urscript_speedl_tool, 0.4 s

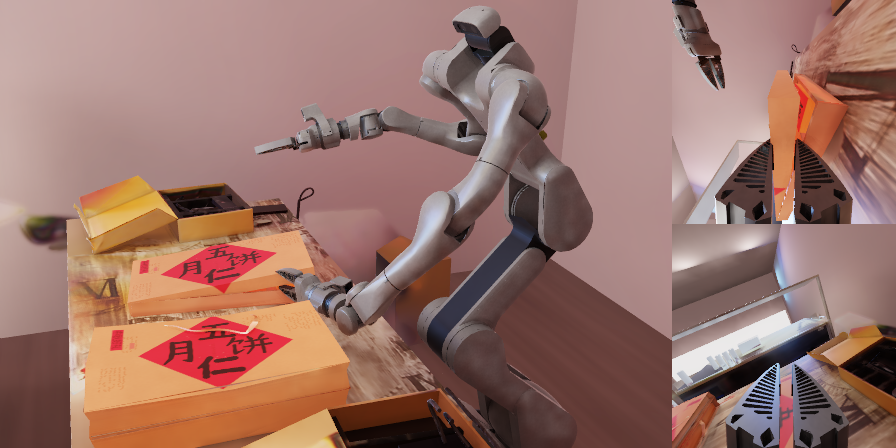R -224 564 2185, -96 20 -17, -8 38 92, 21. L -144 846 1880, -59 9 81, 15 99 0, 38. Base. Camera 919, 0 34 94, 100 0 0

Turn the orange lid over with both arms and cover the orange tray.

speedl(in_tool([0.000, 0.000, 0.000, 0.00, 0.00, 0.00]), a=5) # right
rq_move(208) # right
speedl(in_tool([-0.006, -0.003, 0.001, 0.00, 0.00, 0.01]), a=5) # left
rq_move(255) # left
set_base([0.000, 0.000, 0.000])
